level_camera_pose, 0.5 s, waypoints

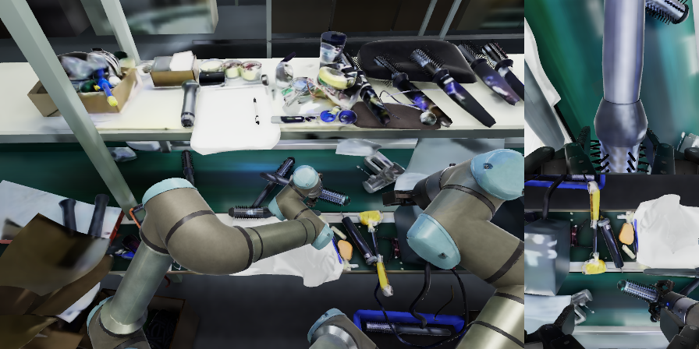R 355 570 407, 2 88 47, -100 1 3, 88. L 212 893 693, 30 84 46, 32 -54 78, 57. Camera 997, -2 74 67, 100 2 0
R589643352502588547400501503088 L553723423530584546532446578057

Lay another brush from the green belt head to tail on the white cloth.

L532721403522580556501442582017
